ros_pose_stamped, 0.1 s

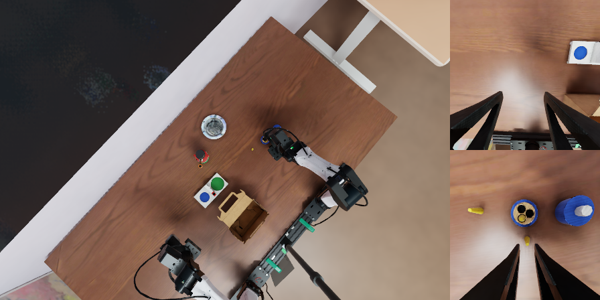R 323 -294 36, 28 -4 -96, -13 -99 0, 24. L 328 284 183, 25 1 -97, -1 -100 -1, 61. Camera 358 -5 1345, 10 -9 -99, -75 -66 -1
right_pose: {position: {x: 0.3228, y: -0.2938, z: 0.0356}, orientation: {x: 0.987, y: -0.067, z: 0.143, w: 0.010}}
right_gripper: {position: 0.0236}
left_pose: {position: {x: 0.3277, y: 0.2841, z: 0.1830}, orientation: {x: -0.992, y: 0.006, z: -0.125, w: 0.006}}
left_gripper: {position: 0.0615}

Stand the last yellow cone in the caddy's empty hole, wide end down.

right_pose: {position: {x: 0.3230, y: -0.2947, z: 0.0328}, orientation: {x: 0.987, y: -0.067, z: 0.143, w: 0.013}}
right_gripper: {position: 0.0235}
left_pose: {position: {x: 0.3277, y: 0.2840, z: 0.1831}, orientation: {x: -0.992, y: 0.006, z: -0.125, w: 0.005}}
left_gripper: {position: 0.0607}
